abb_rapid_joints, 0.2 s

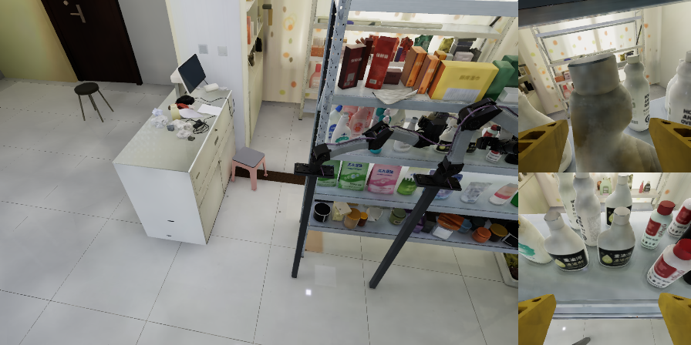R joints -92 81 55 -68 -60 -94, 136 -530 178, 87 0 -50, 0 -100 0, 94. L joints -75 166 147 25 -60 13, 317 -312 175, 97 -25 5, -24 -96 -16, 75. Camera -1119 448 1031, 72 10 -69, 14 -99 0
T_ROB_R: MoveAbsJ [-91.6,80.6,55.4,-68.0,-59.9,-93.5], vmax, fine, tool0;
T_ROB_R: g_MoveTo 94.0;
T_ROB_L: MoveAbsJ [-74.7,166.1,146.6,24.7,-60.3,13.5], vmax, fine, tool0;
T_ROB_L: g_MoveTo 74.7;

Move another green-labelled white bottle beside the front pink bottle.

T_ROB_R: g_MoveTo 93.9;
T_ROB_L: MoveAbsJ [-74.5,166.3,146.7,24.5,-60.3,13.6], vmax, fine, tool0;
T_ROB_L: g_MoveTo 75.1;
